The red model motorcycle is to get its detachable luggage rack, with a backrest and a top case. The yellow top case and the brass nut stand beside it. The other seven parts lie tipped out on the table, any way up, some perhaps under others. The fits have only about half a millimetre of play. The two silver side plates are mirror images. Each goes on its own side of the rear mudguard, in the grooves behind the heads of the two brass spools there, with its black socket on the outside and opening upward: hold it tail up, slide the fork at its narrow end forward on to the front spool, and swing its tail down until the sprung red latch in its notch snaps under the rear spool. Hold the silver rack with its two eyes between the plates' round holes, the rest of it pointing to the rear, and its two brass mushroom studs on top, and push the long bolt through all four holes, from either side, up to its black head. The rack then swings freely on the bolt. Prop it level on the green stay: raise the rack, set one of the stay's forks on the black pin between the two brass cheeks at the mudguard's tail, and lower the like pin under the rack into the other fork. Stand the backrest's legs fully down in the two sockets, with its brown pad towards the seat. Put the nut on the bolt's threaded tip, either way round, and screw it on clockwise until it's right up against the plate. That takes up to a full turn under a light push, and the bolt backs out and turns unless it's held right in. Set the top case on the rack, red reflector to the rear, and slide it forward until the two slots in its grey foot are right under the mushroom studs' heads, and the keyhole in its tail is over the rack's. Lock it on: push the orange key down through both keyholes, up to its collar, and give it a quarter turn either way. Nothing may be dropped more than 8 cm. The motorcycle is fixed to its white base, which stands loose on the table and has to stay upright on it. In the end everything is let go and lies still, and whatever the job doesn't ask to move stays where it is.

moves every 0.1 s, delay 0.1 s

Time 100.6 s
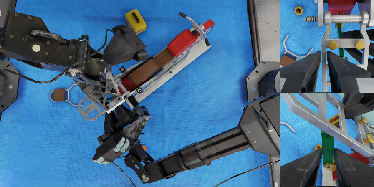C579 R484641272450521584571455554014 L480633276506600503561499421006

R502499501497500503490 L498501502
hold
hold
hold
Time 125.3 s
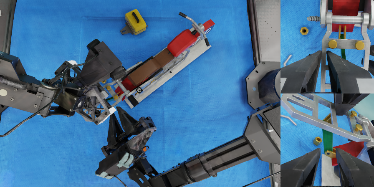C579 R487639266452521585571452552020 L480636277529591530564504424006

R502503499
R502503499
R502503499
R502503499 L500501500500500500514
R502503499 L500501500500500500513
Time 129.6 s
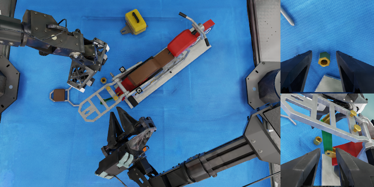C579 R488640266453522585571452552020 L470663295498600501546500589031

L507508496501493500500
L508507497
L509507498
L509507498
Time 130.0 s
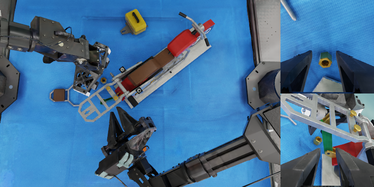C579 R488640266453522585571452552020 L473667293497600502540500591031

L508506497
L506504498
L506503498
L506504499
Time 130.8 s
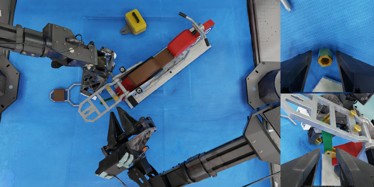C579 R488640266453522585571452552020 L476670291497600502541500591031

hold
L502499501
L501498501
L501498501
L501498501
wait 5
L500499500499500500469
L500499500499500500469
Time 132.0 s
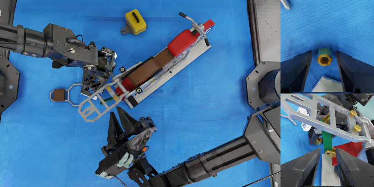C579 R488640266453522585571452552020 L476670291497600502541500591019

L501499500500500500481
L501499501500500500481
L500500500500500500481
hold
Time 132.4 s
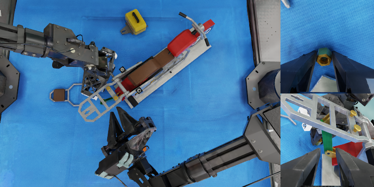C579 R488640266453522585571452552020 L477670291497600501540500591019

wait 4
R506498493499500497500 L492492504
R512496486499501494500 L484485507
R522487480498502490508 L476474511496492501490
R530478477496503488508 L471469514492484501490
R532469486494504490505 L477470513485475502490
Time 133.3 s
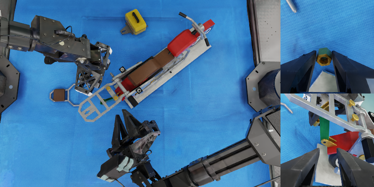C579 R494639262459528587565443550026 L472661294499600497534503594019

R530467496494505491500 L484475509481470502490
R523473501494505492500 L491482504477468504490
R518480501494505492500 L496485500476467504490
R511488499496503495500 L501486498474468505490
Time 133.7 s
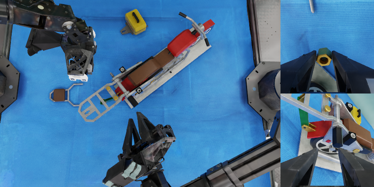C579 R503631261468538587561438550027 L467654296501596473498527596019

R505491498497501499500 L505486498473469505490
R500492497 L507487497471470505490
R499492497 L508488498469471505490
R499492497 L511487499468472505490
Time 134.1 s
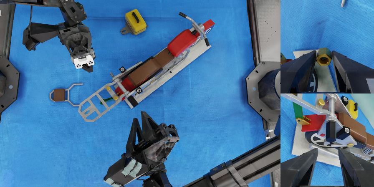C579 R504631261470540587560437549027 L469648295512583445465555576019

R499492497 L513486500467472505490
R499493498 L513485501466474505490
R499495498 L513485502465475504490
R499498498 L512486501464476505490
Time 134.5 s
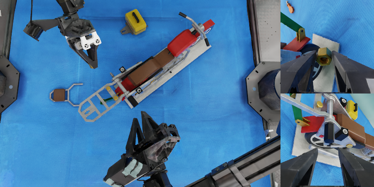C579 R504629261470540586561438550027 L474642295529558424446575537019

L510488499462478506490
L509489496461479506490
L510488495461480505490
L512489494461481505490
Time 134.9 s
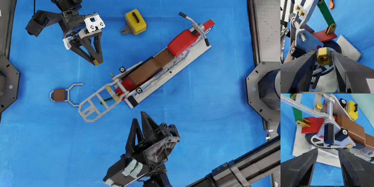C579 R504629261470541586561439550027 L478636294547525416439579489019

L514490494461482504490
L514497491473487503490
L512504486484493504490
L507506487492498503490
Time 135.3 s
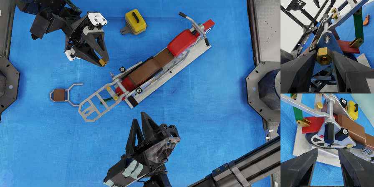C579 R504629261469541586561439550027 L483633292560500420443569457019

L502506492494499503490
L499505497496499503490
L498504498496499503490
L498505498496500503490
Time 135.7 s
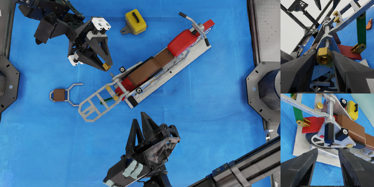C579 R504629261469541586561439550027 L484634290560499420442568455019

L498504498497500502490
L499503498497500502490
L499501498
hold
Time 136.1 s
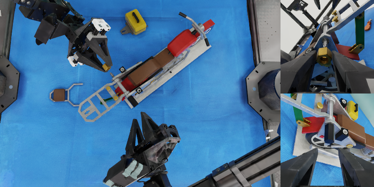C579 R504629261469541586561439550027 L484635290561498421441566453019

hold
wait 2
R496505512508501493500 L502498497502499499490
R490511522515502486500 L504496493503499498490
R489516530515503486500 L505496491503499498490
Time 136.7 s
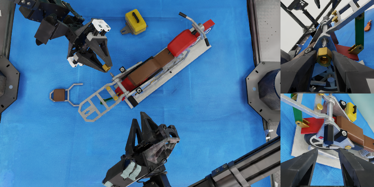C579 R503629262471536588556431547027 L484635289562498421441565452019

R491517536512503489500 L506495492502500498490
R493512529506502495500 L506497493
R495510520502500497500 L506500493500500500490
R498510510 L504500495
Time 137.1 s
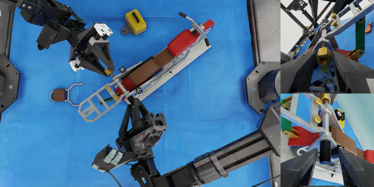C579 R499632271475531592552424540027 L486635286561498421441565453019

R501508506 L502500498
R502506505
R503506505502501498500
R502505504
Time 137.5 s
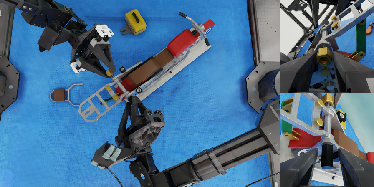C579 R499632272475532591551424540027 L487635286562498421441565452019

R502505504
R502505504
R501504503
R501503502
R501502502
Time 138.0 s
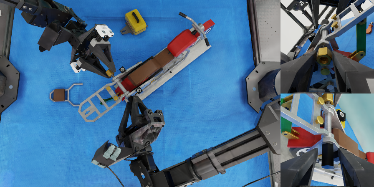C579 R499633272476531592550423539027 L487635286562498421441565452019

hold
hold
hold
R500500500500500500473
R500500500500500500473
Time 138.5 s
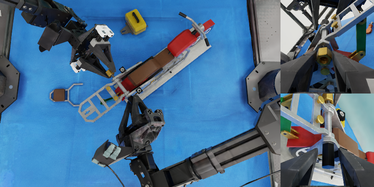C579 R499633272476531592550423539021 L487635286562498421441565452019

R500500500500500500485
R500500500500500500486
R500500500500500500486
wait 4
R498501500 L501499498
R495502500 L502499497
R496501501 L503499495
R498499501 L503500494
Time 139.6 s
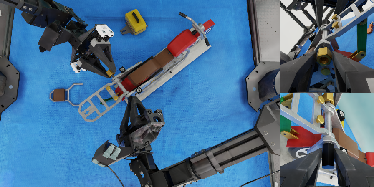C579 R499634272476530593550422538015 L487635285562498422441565452019

R498499501 L502500496
R498499501 L501500497
R498499501 L500500498
R498499501
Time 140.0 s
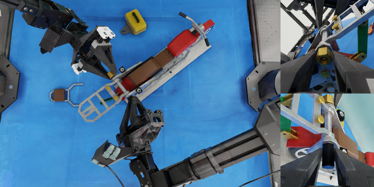C579 R499634272476530593550422538015 L488635284562498422441565452019

R498499501
R498499501
R498499501
R498499501
R498499501
R498499501 L501500499
R498499501
R498499501
R498499501
R498499501 L502500497
R498499501 L503499496
R498499501 L503500497
R498499501 L502500497
R498499501 L502500496508501490490
R498499501 L502500496516501481490
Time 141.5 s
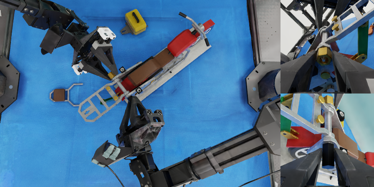C579 R499634272476530593550422538015 L488635284562499422443568454019

R498499501 L502500497527501466490
R498499501 L502500497535501456490
R498499501 L502500497539501451490
R498499501 L502500497540501450490
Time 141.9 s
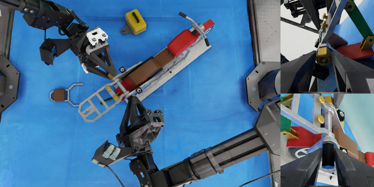C579 R499634272476530593550422538015 L489635284561501421487599491019

R498499501 L502500497540501449490
R498499501 L502500496539501450490
R498499501 L502500496539501450490
R498499501 L502500496539502450490
